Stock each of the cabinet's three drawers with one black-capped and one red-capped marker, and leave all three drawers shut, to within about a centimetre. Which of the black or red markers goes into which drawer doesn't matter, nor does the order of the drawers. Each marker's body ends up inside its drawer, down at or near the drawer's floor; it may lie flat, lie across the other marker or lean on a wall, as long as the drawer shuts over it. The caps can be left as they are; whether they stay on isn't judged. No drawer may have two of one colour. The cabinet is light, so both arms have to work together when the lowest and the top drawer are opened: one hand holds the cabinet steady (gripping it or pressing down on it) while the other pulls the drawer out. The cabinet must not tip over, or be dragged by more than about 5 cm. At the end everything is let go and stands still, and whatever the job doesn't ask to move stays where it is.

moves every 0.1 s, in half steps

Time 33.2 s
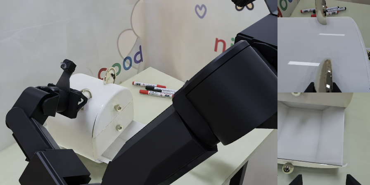C535 R532668450428563529538500593044e636658457 L466645449546550573585499447017e472636348

R494500501
R494500501
hold
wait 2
R496502505502500499500e497502499
R491508517505500497500e494502501
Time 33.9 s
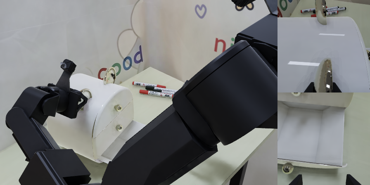C535 R532668450428563529537500593044e636658457 L466645449546550573585499447017e472636348

R484520537510498492500e490500508
R479532560511498487500e487500514
R478540583513500482500e485498518
R480546600513500479500e483498519
R483548617512502477500e481498520
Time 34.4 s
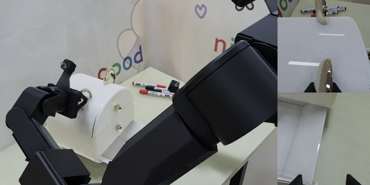C535 R527676466435569532531486594044e633657461 L466645448546550573585499447017e472636348

R493550635509504475500e479498521
R500546644504504475500e478496522
R511540652502506476500e478496522
R521534649497508479500e478496522
R529528642492508482500e475496521
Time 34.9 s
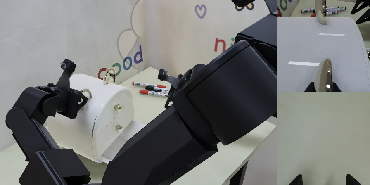C535 R529684499450581532526478594044e629656466 L466645449546550573585499447017e472636348

R537520633488506486500e477496520
R540514622485506490500e476496518
R544510608484506495500e475498516
R541506589482504501500e476498514
R539502574483504503500e476498511
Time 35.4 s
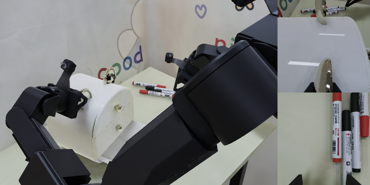C535 R539685525454586521524489596044e624655470 L466645449546550573585499447017e472636348

R533500559482502505500e476498511
R525498545486500508500e478498510
R519500535488502507500e483498507
R514502522490502506500e487500505
R507502512493500504500e489500501
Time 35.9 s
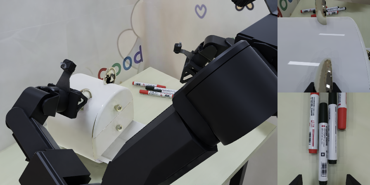C535 R545684534449585513523499597044e621655472 L466645449546550573585499447017e472636348

R500502504e493500499
R496504500
R495504498
R496502497
R496502497
R496502497
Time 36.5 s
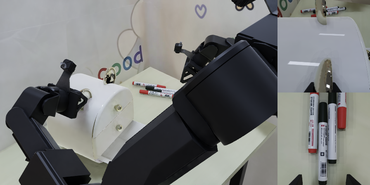C535 R545684534449585512523501597044e620655472 L466645449546550573585499447017e472636348

R497500499
hold
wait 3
R516528496500500496500
R529554491499500489500
R530552488496500489500
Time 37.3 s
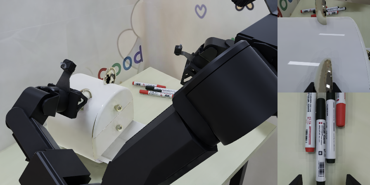C535 R546688534450586512524500597044e620655472 L466645449546550573585499447017e472636348

R529562486497500490495
R523568492500498491495
R521568488495498491500
R519562489496498493500
R511544496
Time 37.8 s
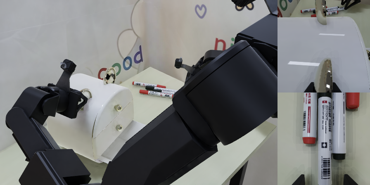C535 R547700533452587511524500597039e621655471 L466645449546550573585499447017e472636348

R507532496
R504520500
R499512503
R496506505
R497506504
